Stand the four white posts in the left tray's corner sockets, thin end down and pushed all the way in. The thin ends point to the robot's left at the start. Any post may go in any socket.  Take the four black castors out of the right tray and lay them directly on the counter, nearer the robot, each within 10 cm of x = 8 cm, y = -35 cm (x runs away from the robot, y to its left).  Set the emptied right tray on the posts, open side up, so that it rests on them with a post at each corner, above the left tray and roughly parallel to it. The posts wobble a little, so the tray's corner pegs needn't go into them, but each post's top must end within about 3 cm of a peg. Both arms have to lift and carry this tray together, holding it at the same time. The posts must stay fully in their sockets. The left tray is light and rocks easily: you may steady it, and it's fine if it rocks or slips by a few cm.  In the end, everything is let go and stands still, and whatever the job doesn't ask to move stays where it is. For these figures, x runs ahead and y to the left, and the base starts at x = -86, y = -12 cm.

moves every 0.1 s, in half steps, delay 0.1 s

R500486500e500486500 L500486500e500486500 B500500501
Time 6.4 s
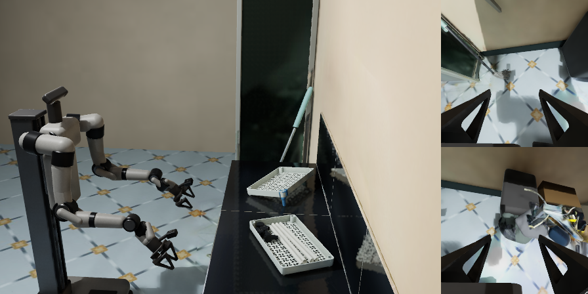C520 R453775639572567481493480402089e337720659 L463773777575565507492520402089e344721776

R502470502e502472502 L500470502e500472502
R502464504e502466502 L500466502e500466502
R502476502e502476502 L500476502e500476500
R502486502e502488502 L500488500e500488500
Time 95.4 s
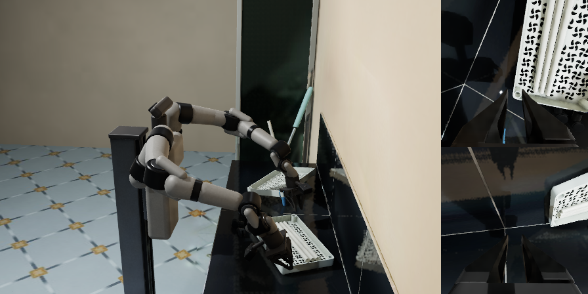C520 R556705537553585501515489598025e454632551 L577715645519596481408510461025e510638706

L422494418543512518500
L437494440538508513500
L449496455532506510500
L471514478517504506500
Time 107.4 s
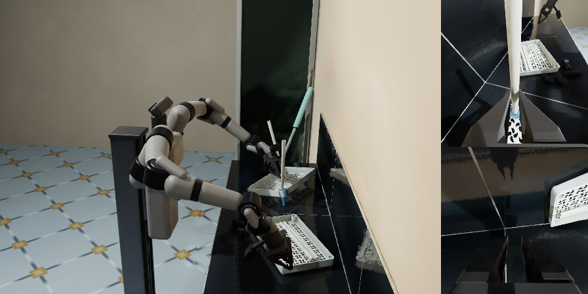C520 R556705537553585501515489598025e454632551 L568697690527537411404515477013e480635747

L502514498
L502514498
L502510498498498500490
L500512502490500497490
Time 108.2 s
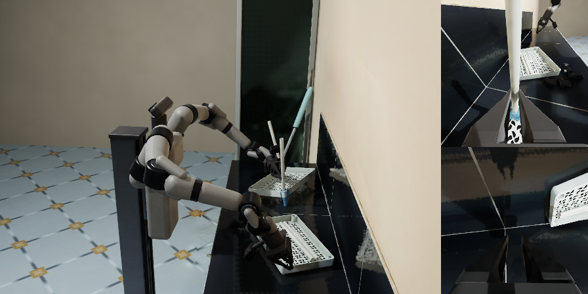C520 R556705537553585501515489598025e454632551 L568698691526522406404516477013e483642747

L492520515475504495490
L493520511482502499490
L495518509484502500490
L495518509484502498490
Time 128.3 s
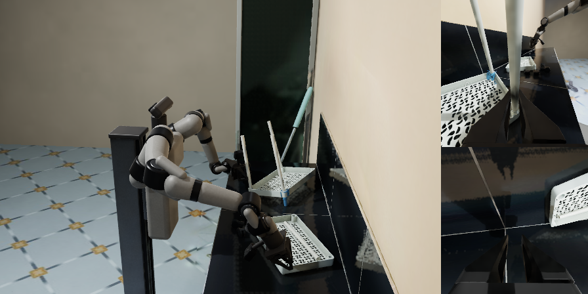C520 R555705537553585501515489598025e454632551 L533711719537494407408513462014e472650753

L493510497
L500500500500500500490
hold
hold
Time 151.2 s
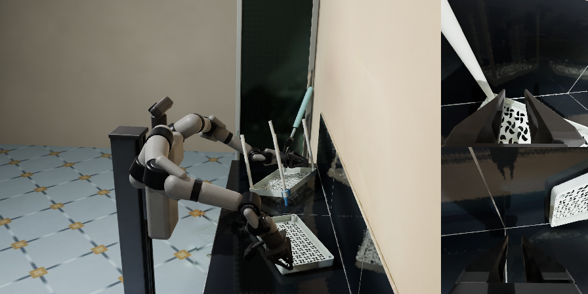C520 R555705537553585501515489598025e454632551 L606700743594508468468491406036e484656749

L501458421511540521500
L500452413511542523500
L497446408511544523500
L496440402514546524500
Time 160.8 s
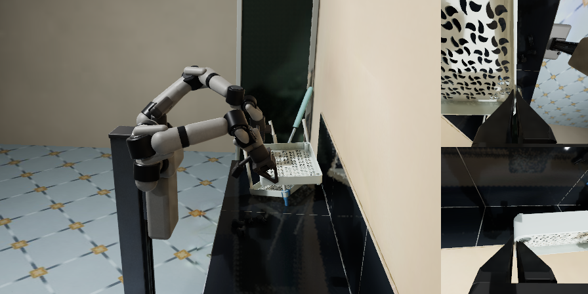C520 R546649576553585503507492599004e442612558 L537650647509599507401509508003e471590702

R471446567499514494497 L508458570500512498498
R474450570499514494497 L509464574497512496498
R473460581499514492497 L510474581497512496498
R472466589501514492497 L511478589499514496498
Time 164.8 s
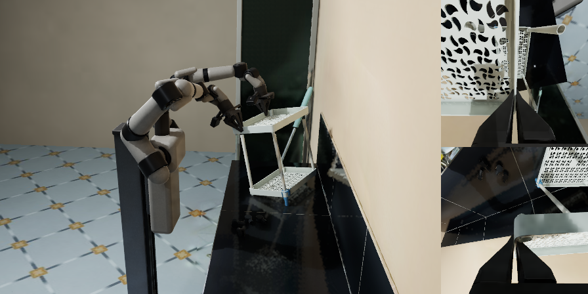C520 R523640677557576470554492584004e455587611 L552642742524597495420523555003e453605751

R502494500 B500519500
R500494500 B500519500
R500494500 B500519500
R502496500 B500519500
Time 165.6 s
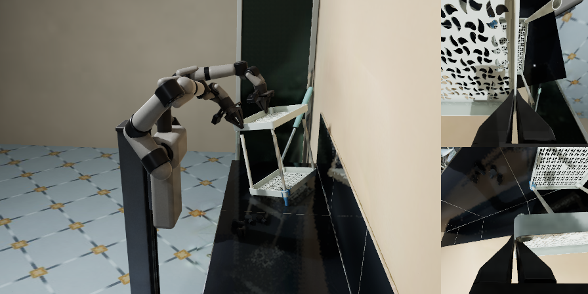C520 R524640687558576470554492584004e456587621 L553642752524597495420523555003e454605761

R502496500 B500518500
R500496500 B500518500
R500496500 B500519500
R502496500 B500519500
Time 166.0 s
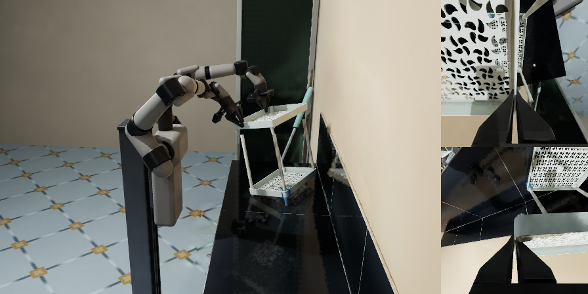C520 R524640691558576470554492584004e457587625 L553642757524597495420523555003e454605766

R500496500 B500519500
R500496500 B500519500
R500496500 B500519500
R500496500 B500519500
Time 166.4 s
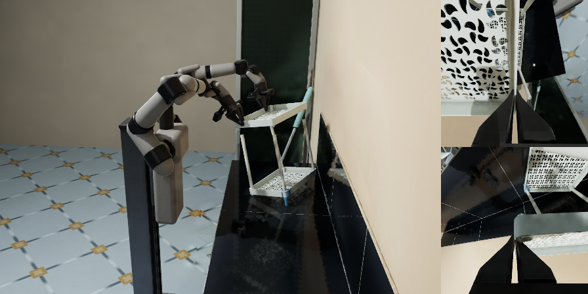C520 R525640696558576470554492584004e457587630 L554642762524597495420523555003e455605770

R502496500 B500519500
R500496500 B500519500
R500496500 B500519500
R500496500 B500518500
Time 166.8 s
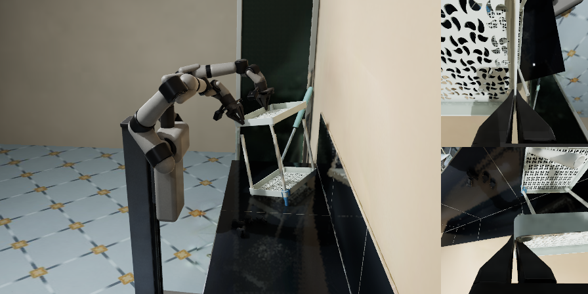C520 R525640701558576470554492584004e458587635 L554642767524597495420523555003e455605775

R502496500 B500518500
B500518500
R500496500 B500519500
R500496500 B500519500
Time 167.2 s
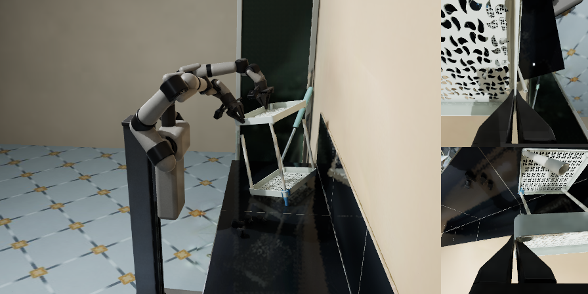C520 R526640706558576470554492584004e458587640 L555642771524597495420523555003e456605780

R502496500 B500519500
R500496500 B500519500
B500519500
B500519500
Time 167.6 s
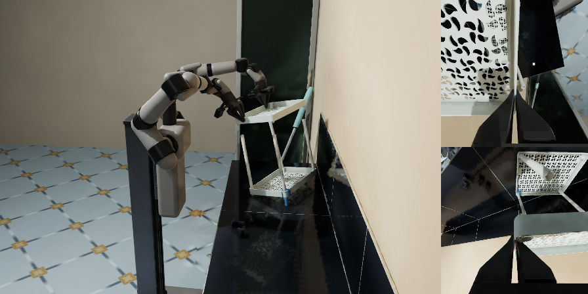C520 R526640711558576470554492584004e459587645 L555642776524597495420523555003e456605785

B500519500
B500519500
B500519500
B500519500
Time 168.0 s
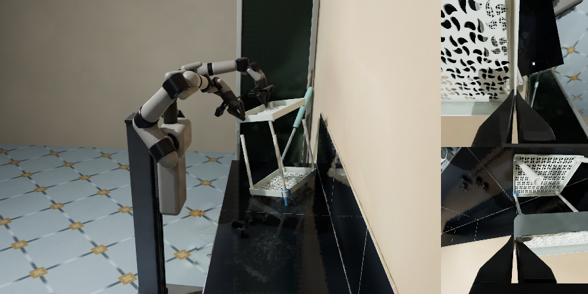C520 R527640715558576470554492584004e459587649 L556642781524597495420523555003e457605790

B500518500
B500518500
B500514500
B500509500
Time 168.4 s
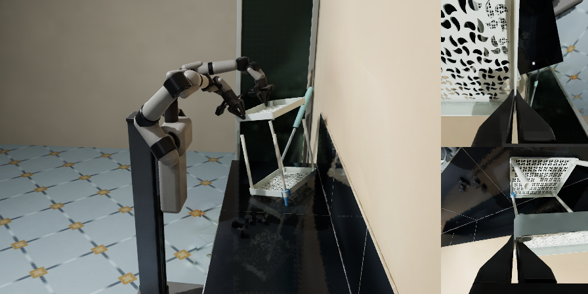C520 R527640720558576470554491584004e459587654 L556642786524597495420523555003e457605794

hold
hold
hold
hold
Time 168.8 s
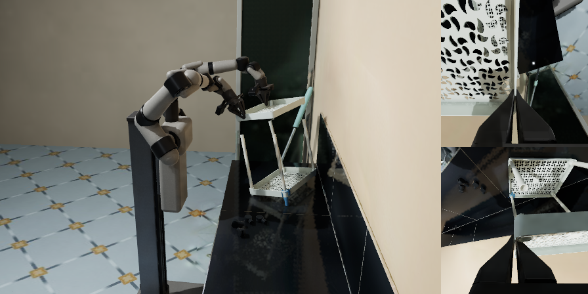C520 R527640722558576470554491584004e460587656 L556642787524597495420523555003e457605796

R502514502 L500514500
R506528501500500502497 L502530498500500502498
R506542499 L502540500
R506546499e498496514 L504538499501498504498
R506544499503500504496e496496517 L502536500
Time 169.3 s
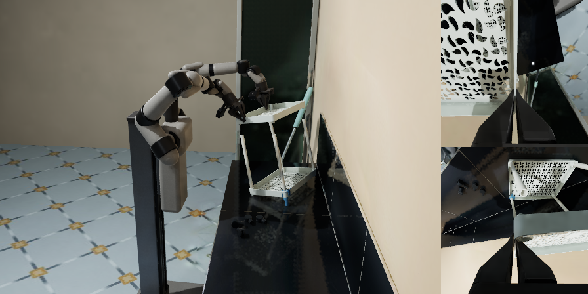C520 R528644722558576471554491584004e461587656 L557648787523597495419522555003e458606796

R504540499 L504534497
R504526499 L504518497
R504524499 L502516500
R504526499 L502518500
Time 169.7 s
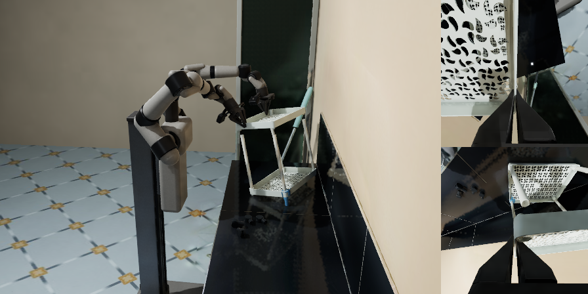C520 R528650722557577471554491584005e461587659 L557654787522597496419521555003e458606797

R504526497 L502518498
R504522497 L502514498
R506520497 L504510497
R504520497 L504512497
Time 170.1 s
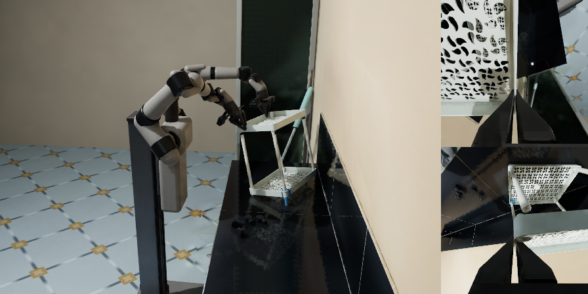C520 R529653721557577471554491584005e462587659 L558658787522597496419521555003e459607797

R506520497 L504512497
R505522495 L504510497
R503522495 L504510497
R501516496 L502506498
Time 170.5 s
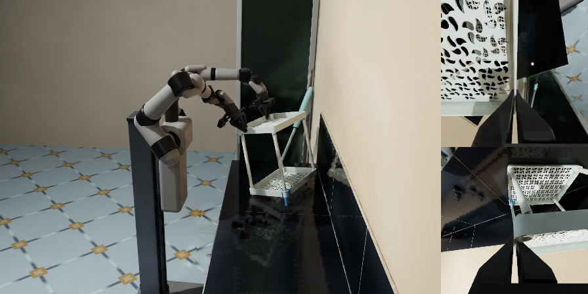C520 R529655721558577471554490584005e462588660 L558660787522597496419521555003e459607797

R499514496 L500506498
R499514496 L500506498
R499514496 L500506498
R499514496 L500506498
R499514496 L500506498
R500512498 L500506498
R499512496 L500506498
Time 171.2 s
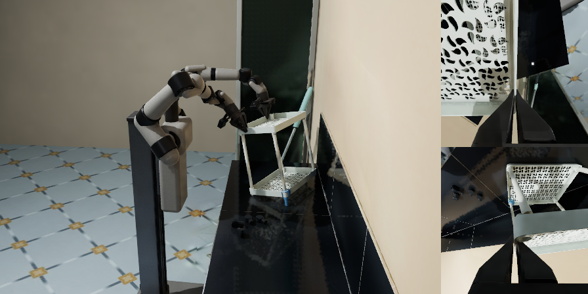C520 R530655721558576472554490584005e463588660 L558660787523597496419521555003e459607797

R499510494 L498506498
R497502496499500504522 L498502498501500504524
R497496496499500504522 L497500496501500504524
R495498497499500504517 L497496496500500502518
R494502499 L503484493
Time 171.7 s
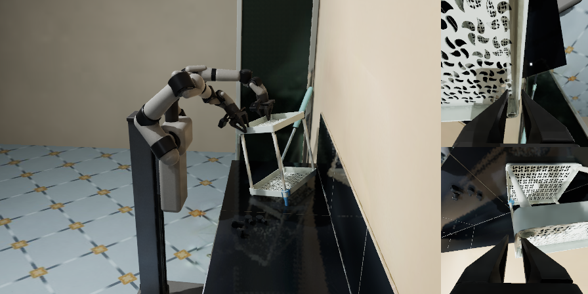C520 R530655721558576472554489583024e463588660 L558662788520598496418519555024e460607797

R492504499 L503482493
R492504499 L503484493
R490492501 L501472494
R488482502 L499462494
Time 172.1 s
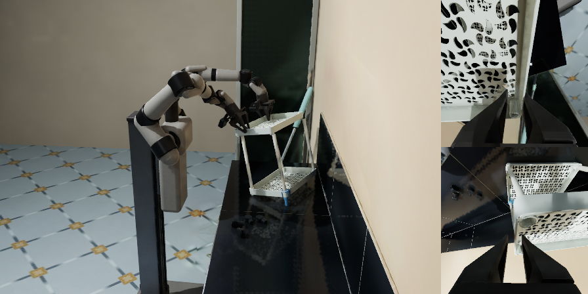C520 R530655721558576472554489583025e462588659 L557662788520598497418518555025e460607797

R484462500 L500446502
R479454495 L503428506
R475440493 L504416512
R470434488 L502414514
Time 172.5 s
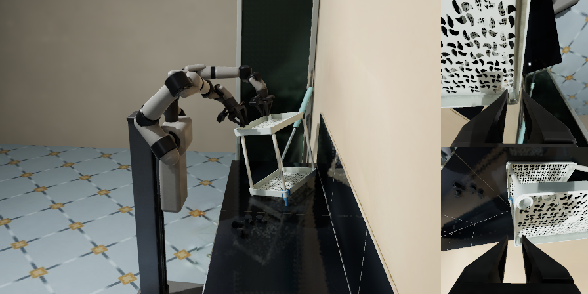C520 R528647721558577472554489584025e459587657 L557655791519598497417517554025e459607797

R479458491e463490493 L503438504
R489486495e478492503 L503468493
R493504497 L500486488
R494508499497500505500 L500486488
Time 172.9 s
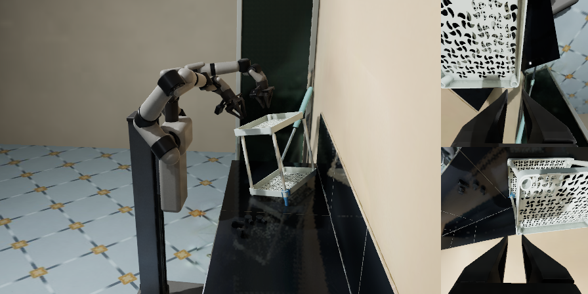C520 R526639720559576472555488583025e454586655 L557647794521598497418519553025e460606796

R494508499497500505500 L500484488
R492508499 L500484488
R492506499 L501486490
R492508499497498505500 L501486490
R492508499 L500484488
R492508499 L500484488
R492506499 L500484488
R492508499 L501486490
R496504499 L501486490
R496504499 L501488492
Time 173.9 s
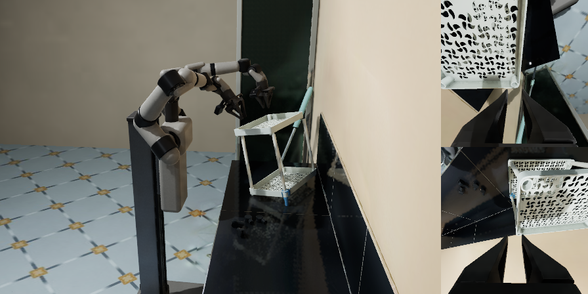C520 R526639720558576472554489583025e454586655 L557647793520598497418519554025e460606796

R494504499 L501488492
R493504497 L501488492
R494504499 L501492494
R496504499 L499492496
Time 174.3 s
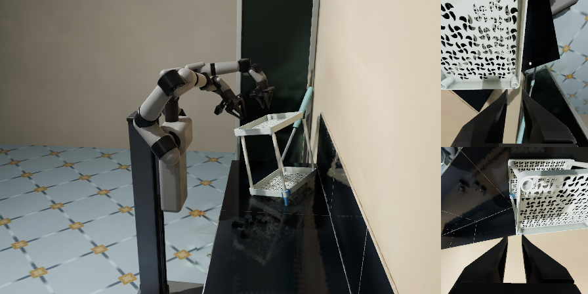C520 R526639720558576472554489583025e454586655 L557647793520598497418519554025e460606796

R496504499 L500494498
R494504499 L500494498
R494506499 L500494498
R494504499 L500494498
R495504497 L500494498
R496504499 L502494498
R496504499 L500496500
R494504499
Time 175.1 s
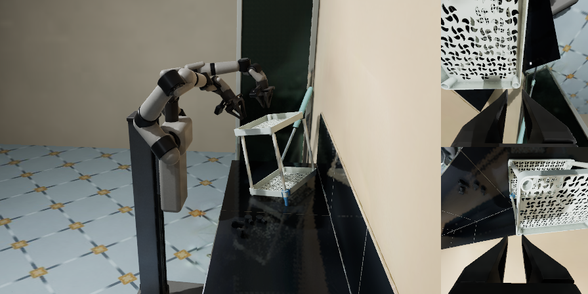C520 R526639720558576472554489583025e454586655 L557646792521598496418519554025e460605796

R494504499
R494504499
R494504499
R496504499
R498502498
R498502498
hold
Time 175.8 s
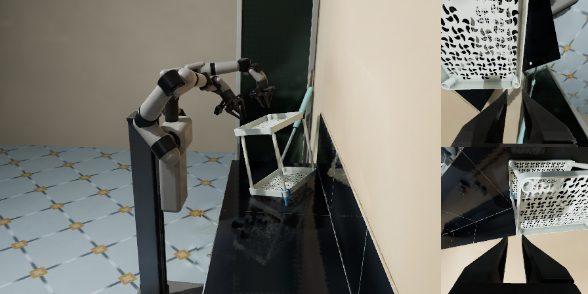C520 R526639720558577472554489583025e454586655 L557646792521598496418519554025e460605796

hold
hold
hold
hold
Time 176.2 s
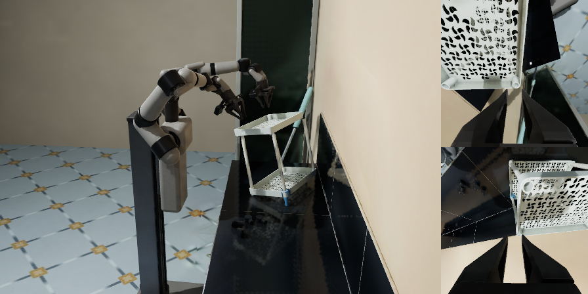C520 R526640720558577472554490583025e454586655 L557646792521598496418519555025e460605796

hold
hold
hold
hold
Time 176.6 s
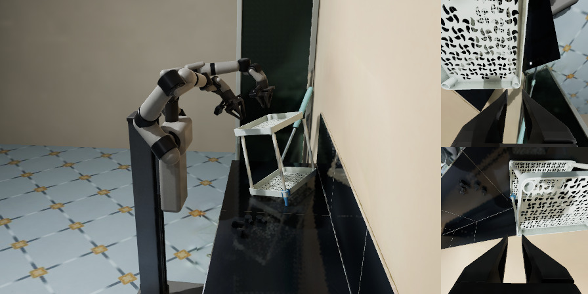C520 R526640720558577472554490583025e454586655 L557646792521598496418519555025e460605796

hold
hold
hold
hold
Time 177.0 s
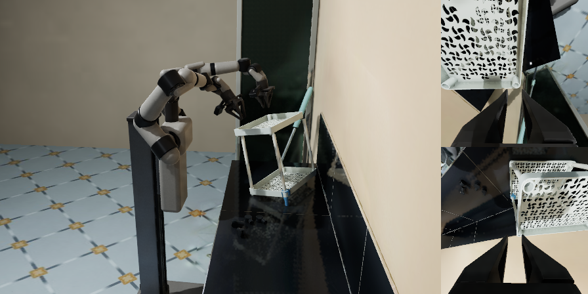C520 R526640720557577472554490583025e454586655 L557646792521598496418519555025e460605796

done
